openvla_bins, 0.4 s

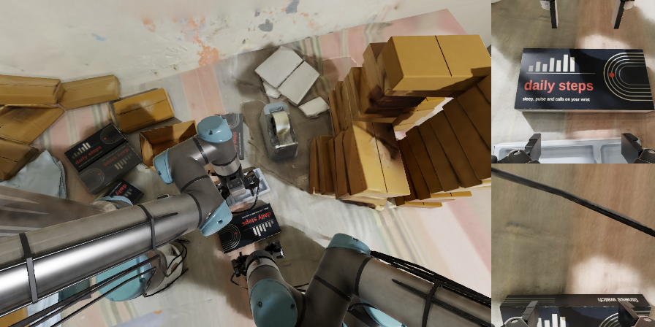R 30 270 653, -6 8 100, -93 35 -8, 87. L -20 122 710, 18 66 73, -93 35 -9, 87. Camera 761, -3 -37 -93

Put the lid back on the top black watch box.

128 128 128 128 128 128 253 127 126 128 128 129 128 255
